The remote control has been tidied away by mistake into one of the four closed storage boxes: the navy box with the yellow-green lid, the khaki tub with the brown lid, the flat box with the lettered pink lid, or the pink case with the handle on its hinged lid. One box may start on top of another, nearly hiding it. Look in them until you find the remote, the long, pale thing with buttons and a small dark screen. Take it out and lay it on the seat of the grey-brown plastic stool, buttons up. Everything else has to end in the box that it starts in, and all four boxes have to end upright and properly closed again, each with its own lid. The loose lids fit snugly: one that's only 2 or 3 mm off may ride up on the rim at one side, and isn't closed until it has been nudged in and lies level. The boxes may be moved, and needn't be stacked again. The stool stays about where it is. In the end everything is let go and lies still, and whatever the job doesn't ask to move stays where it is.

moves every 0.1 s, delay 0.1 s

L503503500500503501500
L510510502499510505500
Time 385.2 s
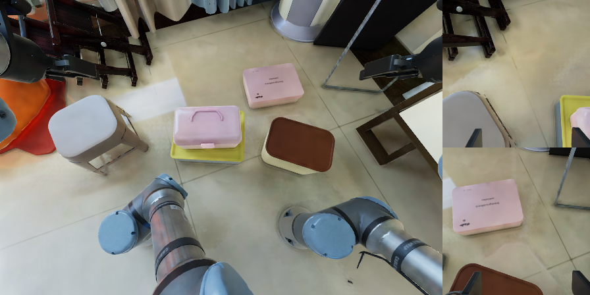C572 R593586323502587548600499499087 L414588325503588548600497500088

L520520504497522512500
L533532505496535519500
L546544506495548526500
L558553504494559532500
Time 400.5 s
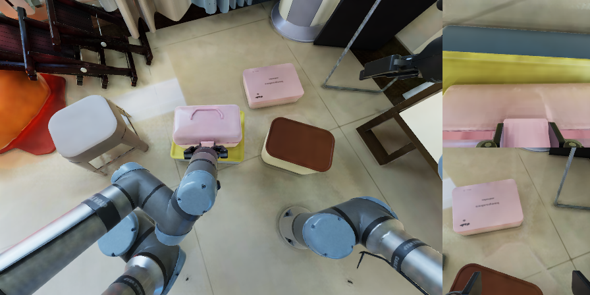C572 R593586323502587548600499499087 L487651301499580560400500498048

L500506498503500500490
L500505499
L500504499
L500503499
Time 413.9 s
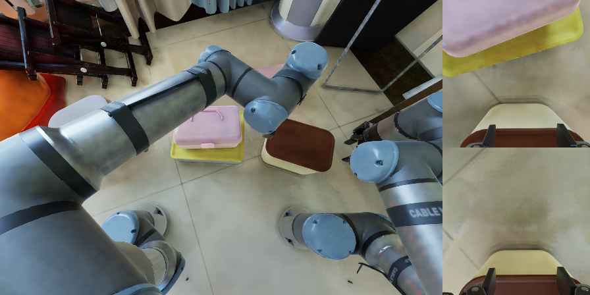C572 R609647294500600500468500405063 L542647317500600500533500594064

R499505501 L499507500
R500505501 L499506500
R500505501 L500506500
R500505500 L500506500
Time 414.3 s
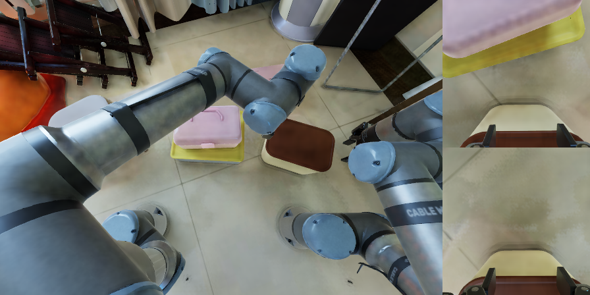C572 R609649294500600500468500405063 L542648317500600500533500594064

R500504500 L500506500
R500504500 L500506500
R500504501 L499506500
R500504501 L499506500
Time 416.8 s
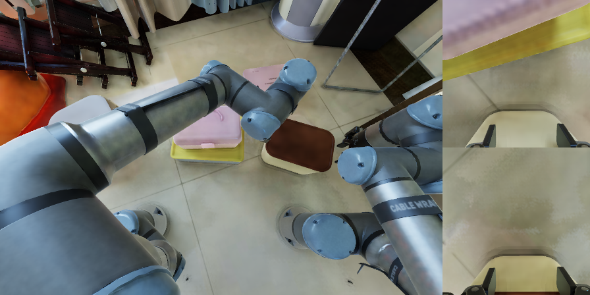C572 R609658294500600500467500405063 L542658317500600500533500594064

R495507502 L505507499
R494503502 L506503498
R493502502 L507501498
R494500502 L506500499
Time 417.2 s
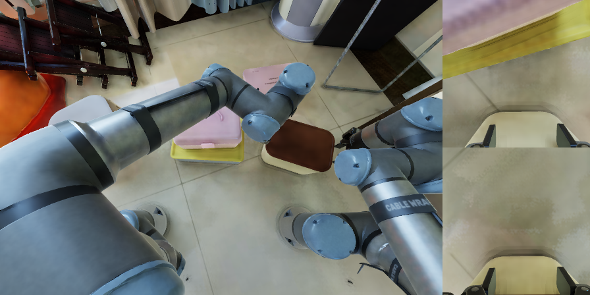C572 R608659294500600500467500405063 L542660316500600500533500594064

R496500501 L504499500
R497497501 L503496500
R498495500 L502494500
R498490500 L502489500
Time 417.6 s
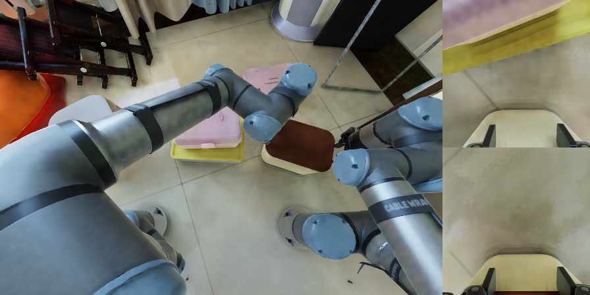C572 R607659294501600500467500406063 L543660316499600500533500594064

R498485501 L502484500
R499480501 L502479500
R499477501 L502475500
R499475501 L502474500
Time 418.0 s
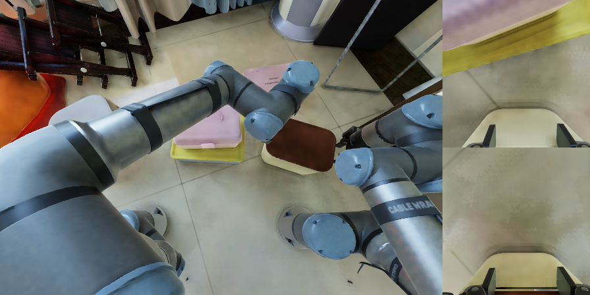C572 R607656294501600500467500406063 L543657316499600500533500594064

R499474501 L502473500
R499475501 L502474500
R499475501 L502474500
R499475501 L502473500
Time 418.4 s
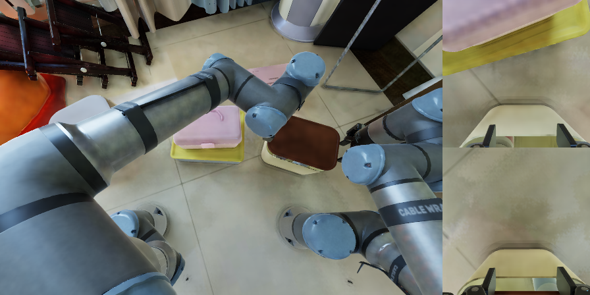C572 R607651294501600500467500406063 L543652316499600500533500594064

R499475501 L502473500
R499474501 L502472500
R499475501 L502473500
R499475501 L502473500
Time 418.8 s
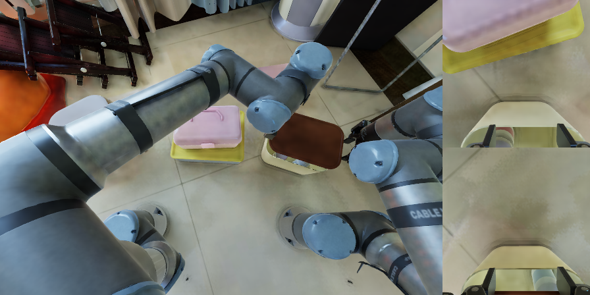C572 R607645294501600500467500406063 L543645316499600500533500594064

R499474501 L502473500
R499474501 L502472500
R499474501 L502472500
R499475500 L502473499
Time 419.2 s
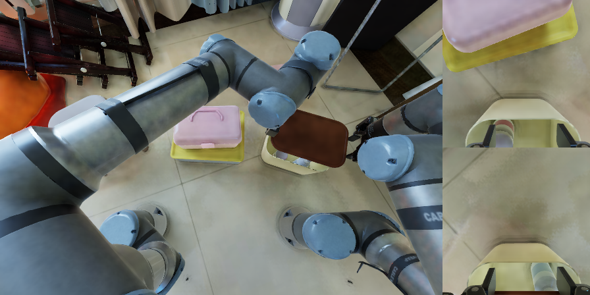C572 R607639294501600500467500406063 L543640316499600500533500594064

R499475500 L502473499
R498474500 L502473499
R498474500 L502472499
R498476501 L502475500
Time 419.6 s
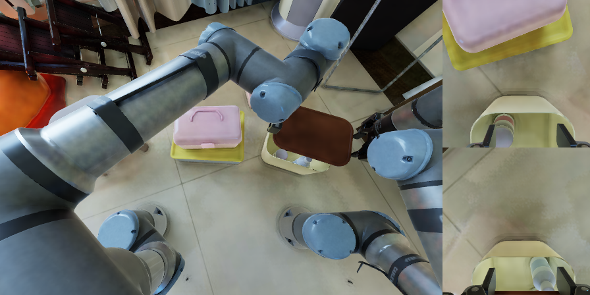C572 R607633294501600500467500406063 L543634316499600500533500594064

R498482501 L502480500
R498488501 L502486500
R499492501 L502491500
R499495501 L502494500
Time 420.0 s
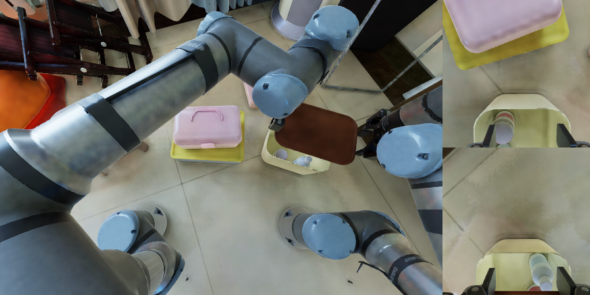C572 R607629294501600500467500406063 L543630316499600500533500594064

R499497501 L501495500
R498498500 L501496499
R498498500 L501496499
R498499500 L501497499
R498499500 L502497499
R498499500 L502497500
R498499500 L502497500
R498499501 L502497500
R499499501 L502497500
R499499501 L502498500
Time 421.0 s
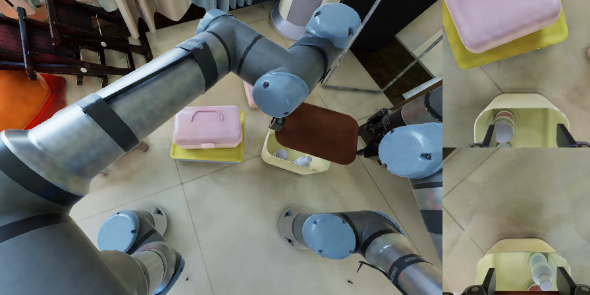C572 R607629294501600500467500406063 L543629316499600500533500594064

R498499501 L501498500
R498499501 L501498500
R498499500 L502498500
R498499500 L502498500
R498505501 L501504500
R498511501 L501509500
R498517501 L501515500
R498518501 L501516500
R498520501 L501519500
R498521501 L501520500
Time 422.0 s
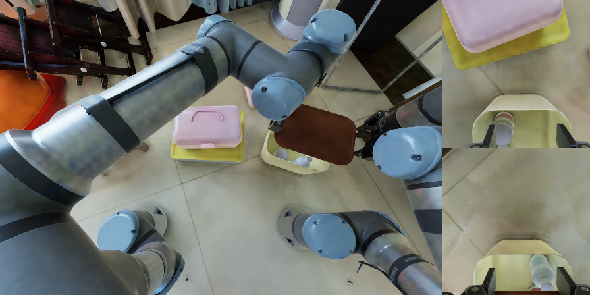C572 R607633294501600500467500406063 L543633316499600500533500594064

R498522501 L501521500
R498523501 L501522500
R498522500 L501521500
R498523500 L501521500
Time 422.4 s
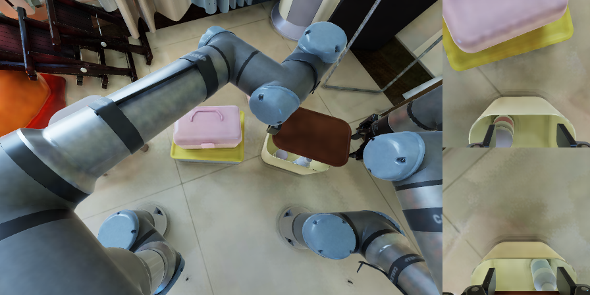C572 R607638294501600500467500406063 L543638316499600500533500594064

R498523500 L501521500
R497524501 L501522500
R497524501 L501522500
R497523501 L501521500
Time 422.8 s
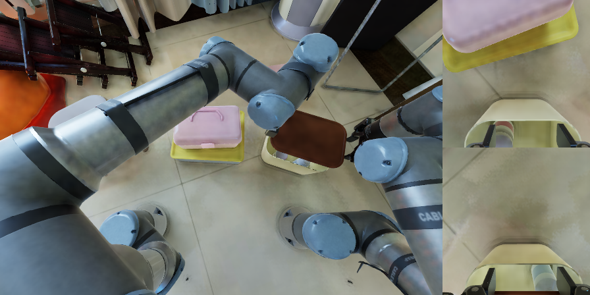C572 R607644294501600500467500406063 L543643316499600500533500594064

R498523501 L501521500
R498523501 L501522500
R498523501 L501522500
R498523501 L501521500
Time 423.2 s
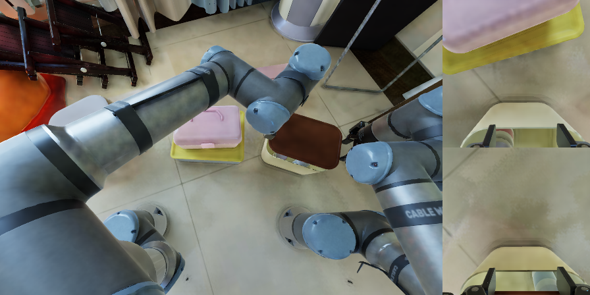C572 R607650294501600500467500406063 L543649316499600500533500594064

R498521501 L501520500
R498516501 L501515500
R498515501 L502514500
R498514501 L502513500
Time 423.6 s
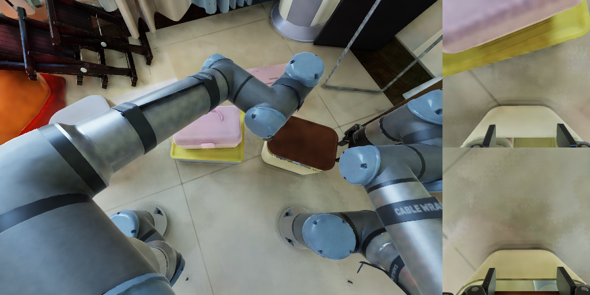C572 R607654295501600500467500405063 L543653316499600500533500594064

R498511501 L502510500
R498508502 L502507501
R498506503 L502504501
R498504503 L502502502
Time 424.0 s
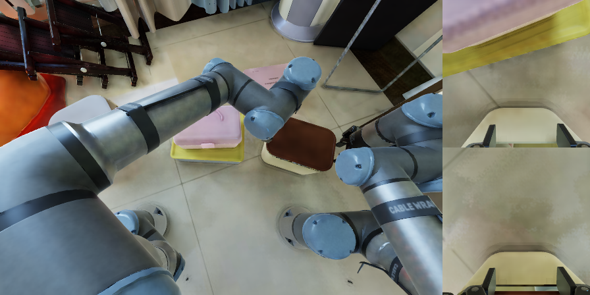C572 R607657295501600500467500406063 L543656316499600500533500594064

R498503503 L502501502
R498502501 L502500499
R497501498 L501499497
R497501497 L501499496
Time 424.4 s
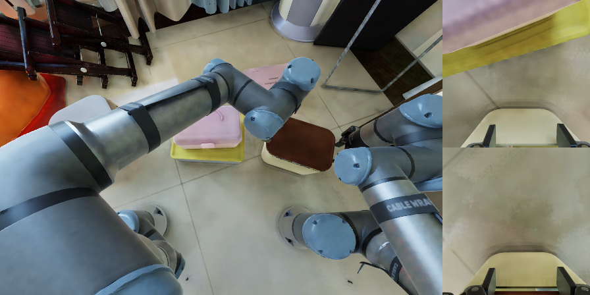C572 R607658295501600500467500406063 L543656317499600500533500594064

R497501497 L501499496
R498502498 L502498497
R499502500 L503498498
R501502500 L505499499
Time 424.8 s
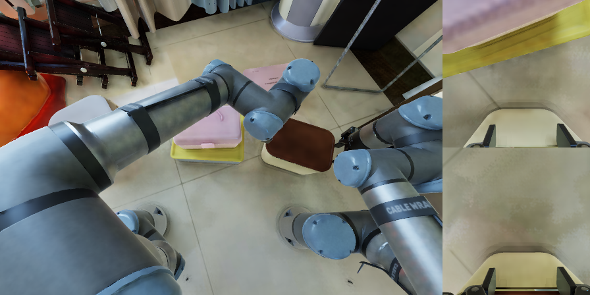C572 R607658294501600500467500406063 L543657316499600500533500594064

R502502501 L506499500
R503502501 L507500499
R503502500 L507501499
L506503499
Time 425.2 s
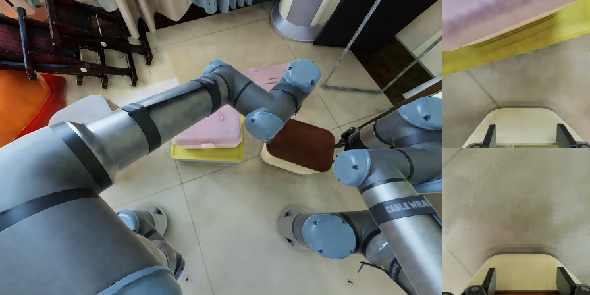C572 R607659294501600500467500405063 L543657316499600500533500594064

L504503499
L503503500
L503503500
R498500501 L502503499
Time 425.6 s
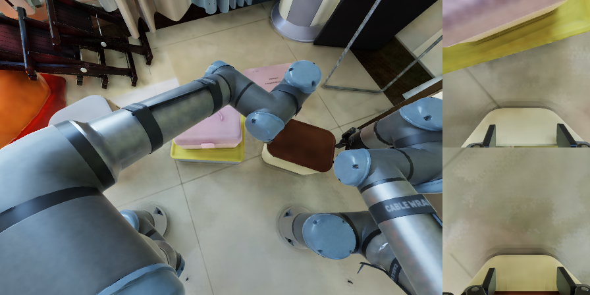C572 R608659294501600500467500405063 L544658316499600500533500594064

R498500501 L502503499
R498501501 L502503499
R498501501 L502504499
R498501501 L501503499
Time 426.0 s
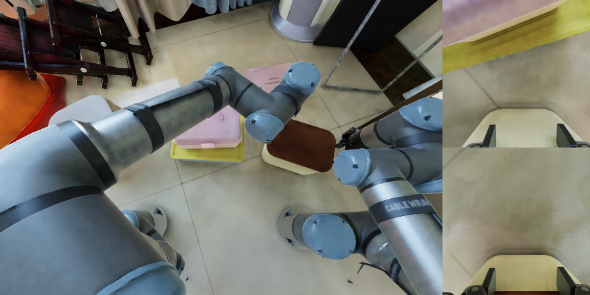C572 R608659294501600500467500405063 L544659316499600500533500594064

R498500501 L501503499
R498500502 L501503499
R497501501 L501503499
R497501501 L501502500
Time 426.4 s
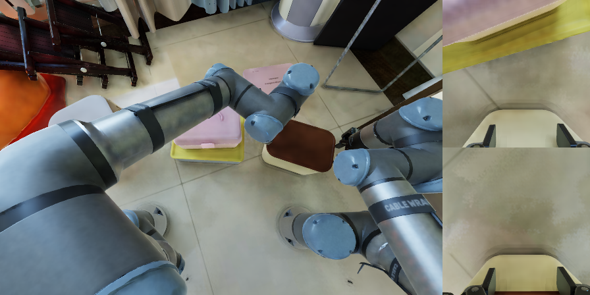C572 R608659294501600500467500405063 L544659316499600500533500594064

R497501500500501501500 L502502501
R497500500 L502501500
R498500500
R498500501
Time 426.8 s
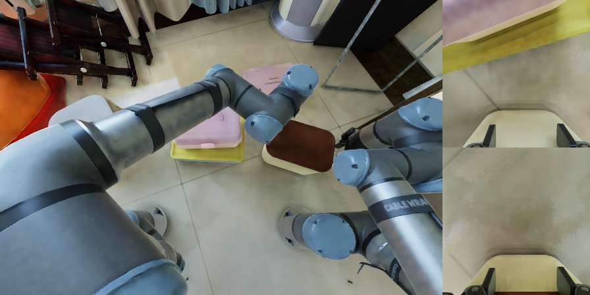C572 R608660294501600500467500406063 L544660316499600500533500594064

R498500501
R498500501
R498499501
R498499501
R498499501
R498499501
R498499501
R498499501
R498499501
R498499501
R498499501
R498499501
L501499500
R500499500 L500499500
R501499500 L498499501
R503498499 L496499502
R503492499 L495492502
R504486499 L495486502
R503481500 L495480502
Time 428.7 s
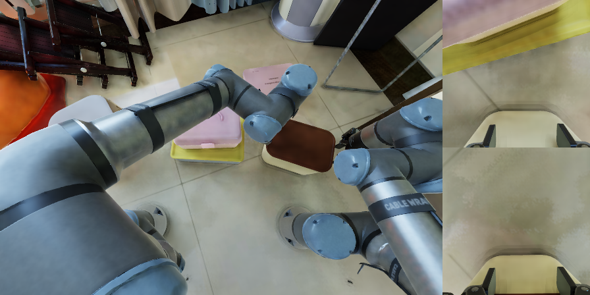C572 R608659294500600499466500406063 L543660316500600500533500594064

R502482500 L496482502
R501481500 L497479502
R500479500 L498478502
R500477500 L498476502
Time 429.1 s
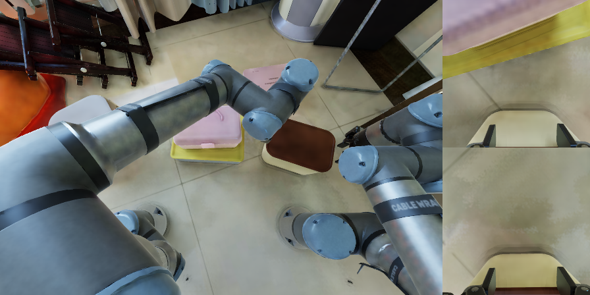C572 R609655294500600499466500406063 L542656316500600500533500594064

R500475500 L499474502
R500478501 L499476502
R500477501 L499476502
R500477501 L499475501
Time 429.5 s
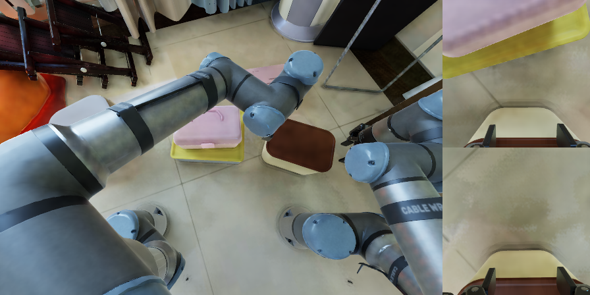C572 R609650294500600500466500406063 L542650316500600500533500594064

R500476500 L499474501
R500475500 L500473501
R500477500 L500476501
R500477500 L500475501
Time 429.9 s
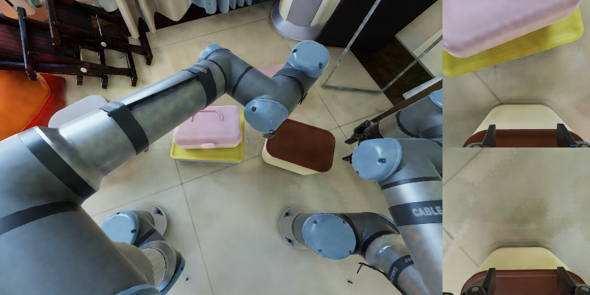C572 R609644294500600500466500406063 L542645316500600500533500594064

R500476500 L500475501
R500475500 L500474501
R500474500 L500473501
R500477500 L500476501
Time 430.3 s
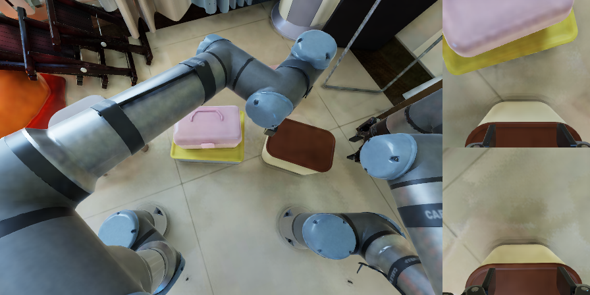C572 R609639294500600500466500406063 L542639316500600500533500594064

R500477500 L499476501
R500477500 L499475501
R500480500 L499479501
R500485500 L500484501
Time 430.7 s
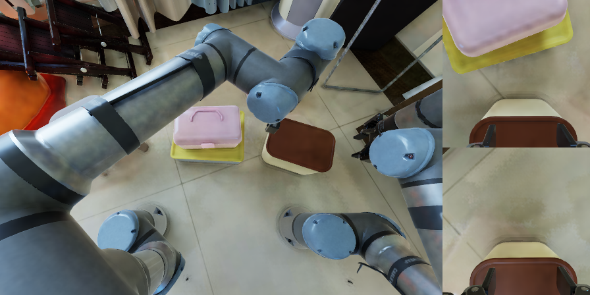C572 R609634294500600500466500406063 L542634316500600500533500594064

R500490500 L500489501
R500494500 L500493501
R500496500 L500495501
R500498500 L500496500
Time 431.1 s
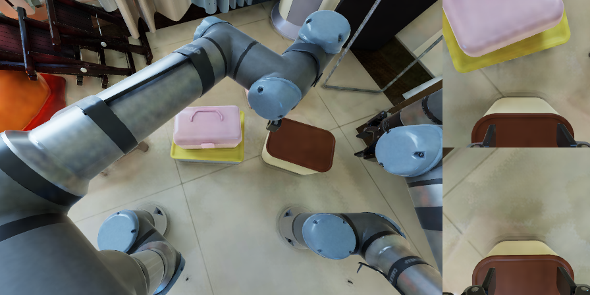C572 R609631294500600500466500406063 L542632317500600500533500594064

L500497500
L499498500
hold
hold
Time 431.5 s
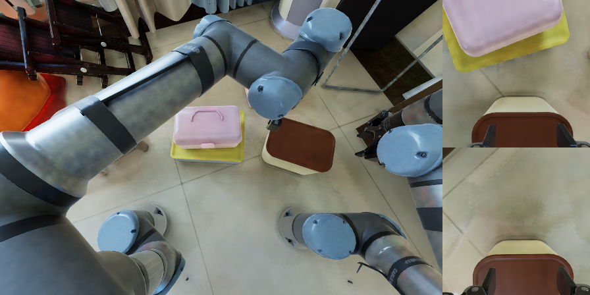C572 R609631294500600500467500406063 L542631317500600500533500594064

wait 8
L501502516500497500500
L500510555500489500500
L494522609500477500500
L493520602500479500500
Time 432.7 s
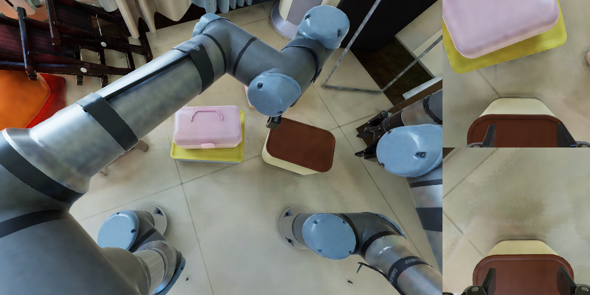C572 R609631294500600500467500406063 L542633324500600500528500596064

L480534640500471500500
L481528608500477500500
L467540633500472500500
L472532601500478500500
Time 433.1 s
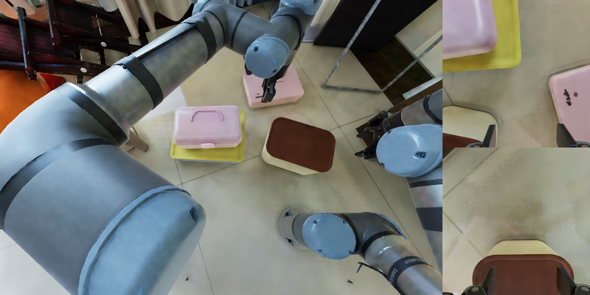C572 R609631294500600500467500406063 L538640353500600500507500600064

L462539612500476500500
L462536597500479500500
L470528572500484500500
L479519548500489500500
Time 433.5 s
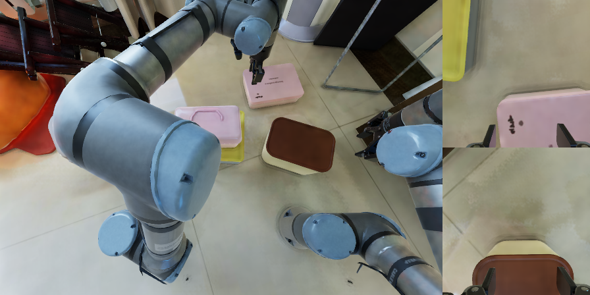C572 R609631294500600500467500406063 L529648378500600500488500599064

L488511526500494500500
L494505513
L497502506
L499501503
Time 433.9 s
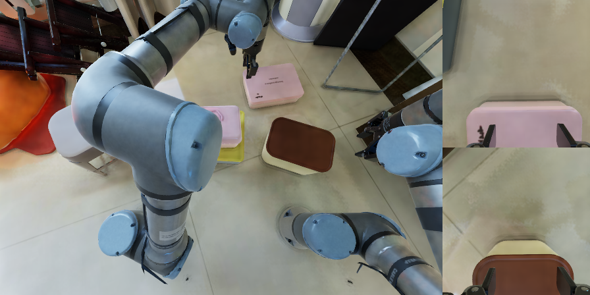C572 R609631294500600500466500406063 L527651384500600500483500599064

hold
hold
hold
hold
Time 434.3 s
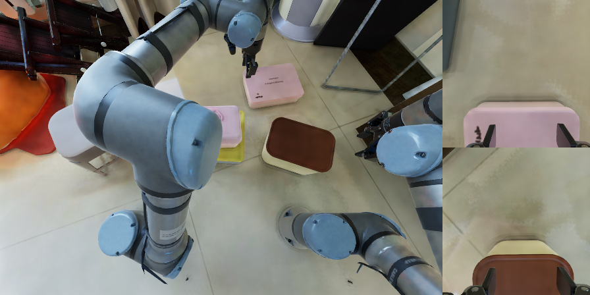C572 R609631294500600500466500406063 L526651385500600500483500599064

hold
R500498504500498500500
R499494517500497500500
R498489536500494500500
R497484560500491500500
R496481584500487500500
R494483608500484500500
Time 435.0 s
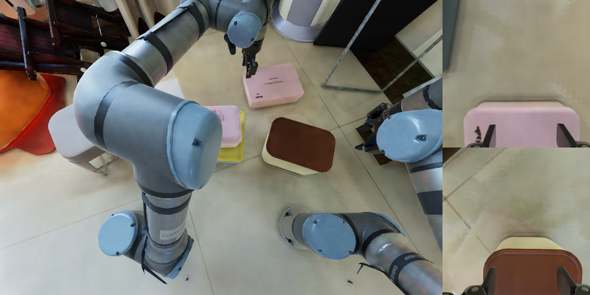C572 R608628303500600500472500404063 L526651385500600500483500599064

R492489629500482500500
R493495605500485500500
R491504616500484500500
R490516625500483500500
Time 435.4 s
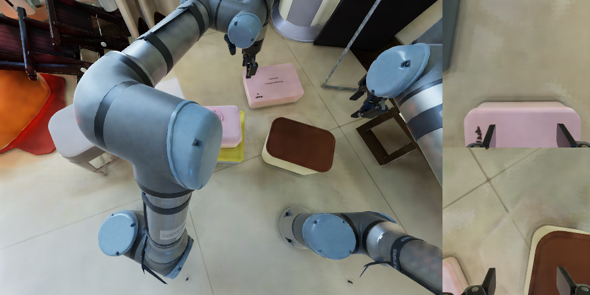C572 R607625331500600500485500401063 L526651385500600500483500599064

R491515600500486500500
R490526612500485500500
R488538617500484500500
R487549625500483500500
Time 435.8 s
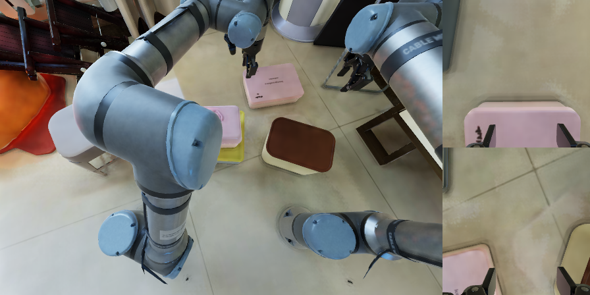C572 R605630357500600500497500400063 L526651385500600500483500599064

R489543598500486500500
R489548594500487500500
R489549583500488500500
R490548574500489500500
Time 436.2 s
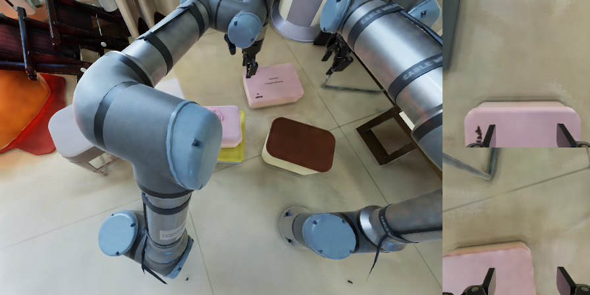C572 R602640383500600500509500400063 L526651385500600500483500599064

R492541558500491500500
R494529539500494500500
R496518523500496500500
R498510512
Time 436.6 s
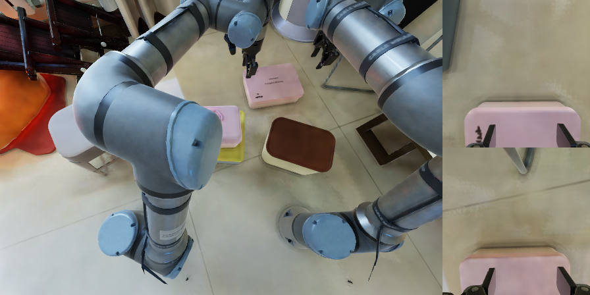C572 R600649396500600500516500401063 L526651385500600500483500599064

R499505506
R499503503
R499502502
hold
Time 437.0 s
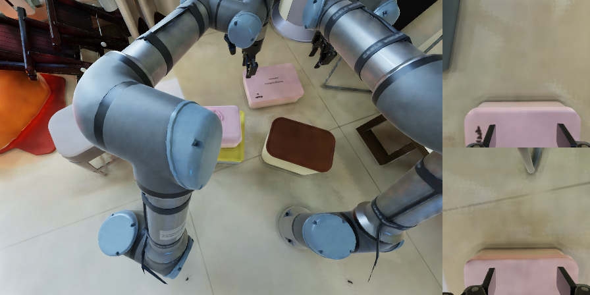C572 R600651397500600500517500401063 L526651385500600500483500599064

hold
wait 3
R500505499 L500506500
R500511499 L499512500
R500512499 L499513500
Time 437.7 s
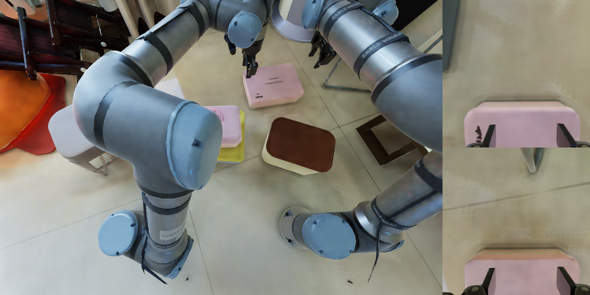C572 R600651398500600500517500402063 L527651385500600500483500599064

R500517499 L499518499
R499520499 L499521500
R499521499 L498522500
R499522499 L498523500
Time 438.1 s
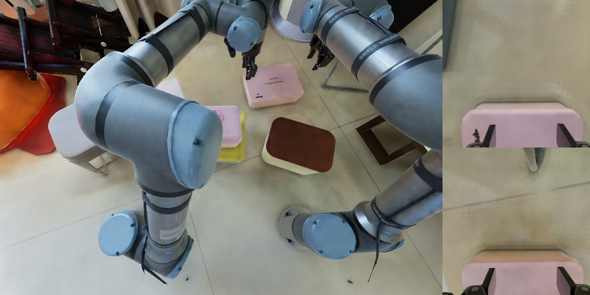C572 R599655398500600500517500402063 L527655385500600500483499599064

R499521499 L498522499
R499520499 L498521499
R499519499 L499519499
R499517499 L499518499
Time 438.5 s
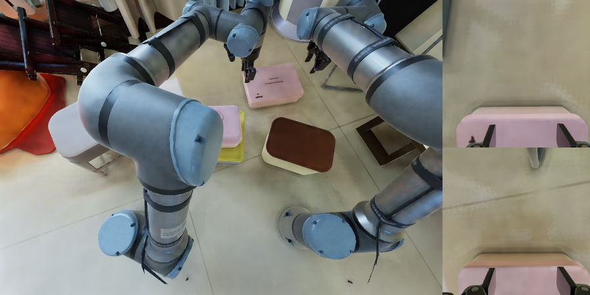C572 R599660398500600500517500402063 L526659385500600500483499599064

R500516499 L499516499
R500514499 L499515499
R500513499 L499514499
R500512499 L499513499
